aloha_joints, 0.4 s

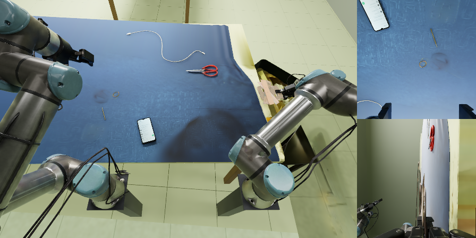R joints 39 -24 51 -27 -53 -270, 559 -574 57, -2 100 1, 0 1 -100, 6. L joints 72 -127 111 -104 -82 -16, 377 403 426, 50 -2 -87, 0 100 -2, 88. Camera -178 38 921, 53 -1 -85, 0 -100 1
[1.253, -2.209, 1.941, -1.815, -1.438, -0.287, 1.00, 0.672, -0.414, 0.894, -0.472, -0.918, -4.716, 0.06]

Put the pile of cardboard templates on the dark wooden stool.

[1.253, -2.209, 1.941, -1.815, -1.438, -0.287, 1.00, 0.628, -0.365, 0.625, -0.254, -0.961, -4.715, 0.00]
